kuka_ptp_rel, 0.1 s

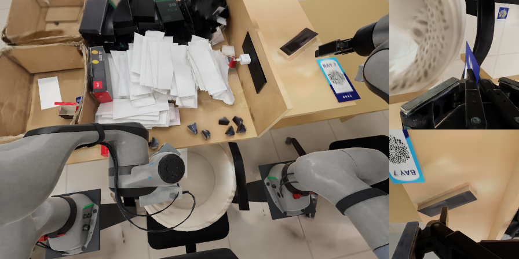R joints -2 -63 -8 -158 -5 125 -6, 349 -507 395, 48 -1 -87, -1 100 -2, 88. L joints -78 -6 -1 -153 16 129 -93, 105 134 90, 14 33 -93, -7 94 32, 2. Camera -12 0 852, 33 -9 -94, -15 -99 5

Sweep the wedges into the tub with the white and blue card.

L: PTP_REL {A1 -0.01, A2 -0.88, A3 0.07, A4 -1.20, A5 1.65, A6 1.19, A7 2.28}
L: GRIP(0.4)
